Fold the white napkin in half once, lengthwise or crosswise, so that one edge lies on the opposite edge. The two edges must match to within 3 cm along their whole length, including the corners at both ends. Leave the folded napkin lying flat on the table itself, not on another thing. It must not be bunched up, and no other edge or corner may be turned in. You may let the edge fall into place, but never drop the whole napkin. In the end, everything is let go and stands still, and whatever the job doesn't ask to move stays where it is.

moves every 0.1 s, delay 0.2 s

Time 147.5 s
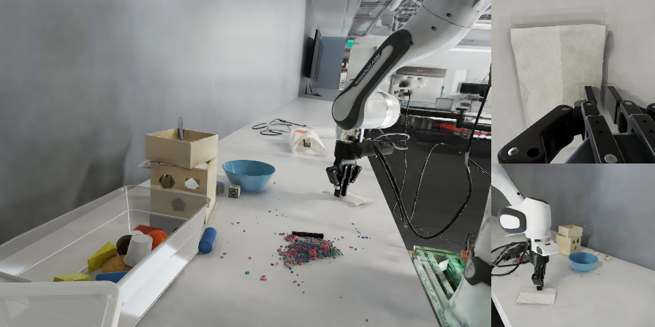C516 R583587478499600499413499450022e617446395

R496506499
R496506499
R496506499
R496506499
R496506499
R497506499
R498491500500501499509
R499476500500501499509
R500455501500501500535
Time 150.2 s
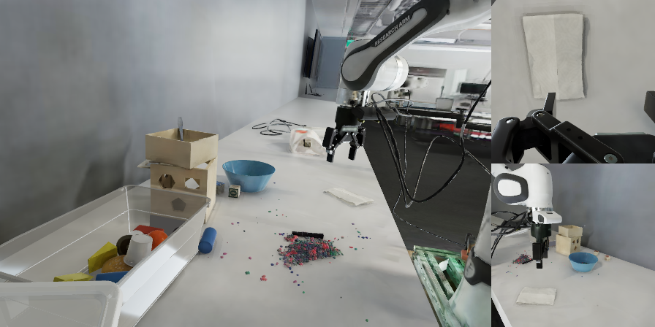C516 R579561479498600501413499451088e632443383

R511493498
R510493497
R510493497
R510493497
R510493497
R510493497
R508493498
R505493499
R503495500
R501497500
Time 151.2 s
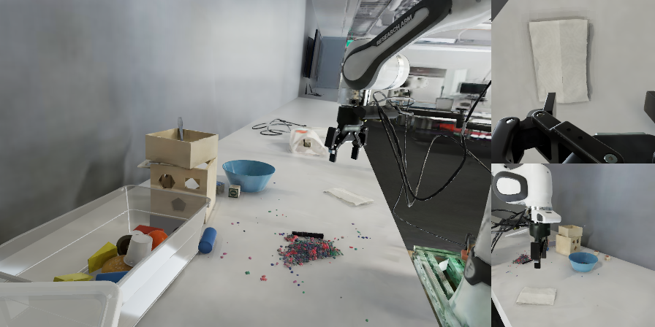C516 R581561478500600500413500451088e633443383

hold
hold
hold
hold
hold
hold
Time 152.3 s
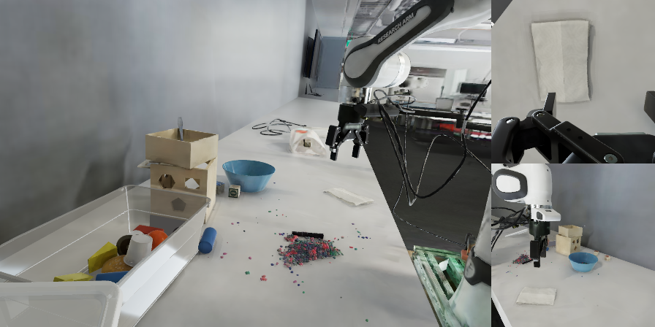C516 R582559478500600500413500451088e633443382

hold
hold
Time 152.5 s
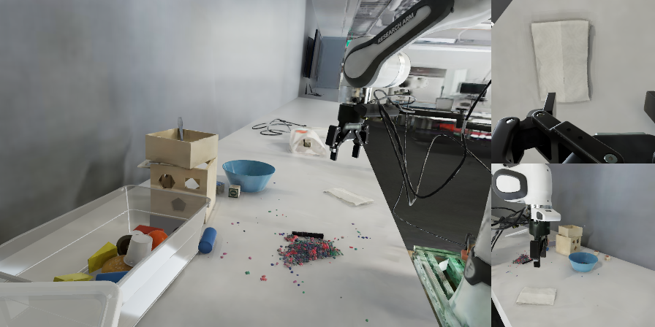C516 R582559478500600500413500451088e633443382

done
